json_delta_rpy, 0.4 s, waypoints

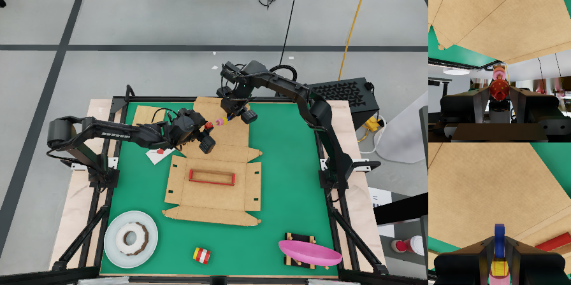R 228 -46 113, -27 32 -91, -77 -64 1, 11. L 157 41 167, 55 -66 -50, 77 64 0, 30. Camera -284 9 1012, 40 1 -91, 1 -100 -1

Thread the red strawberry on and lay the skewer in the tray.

{"right": {"position": {"x": -0.1, "y": 0.2, "z": 0.0}, "grip": 0.00}, "left": {"position": {"x": 6.1, "y": -7.5, "z": -5.2}, "rotation": {"roll": -0.3, "pitch": -0.2, "yaw": 0.0}, "grip": 0.35}}
